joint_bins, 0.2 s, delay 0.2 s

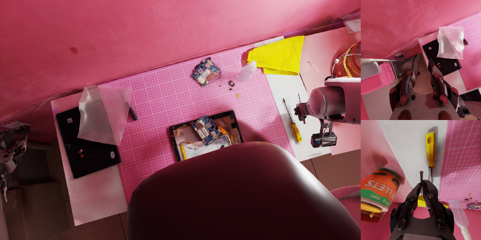R joints 51 -33 -99 -114 -140 -26 -16, 250 -437 56, 2 -11 -99, 14 98 -11, 4. L joints 32 15 -9 -116 8 -7 -12, 384 424 218, 66 -24 -71, -34 -94 0, 21. Camera 189 13 1015, 15 -4 -99, -27 -96 0

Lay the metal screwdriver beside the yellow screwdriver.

109 128 135 138 118 133 131 0 128 128 128 128 128 128 128 45
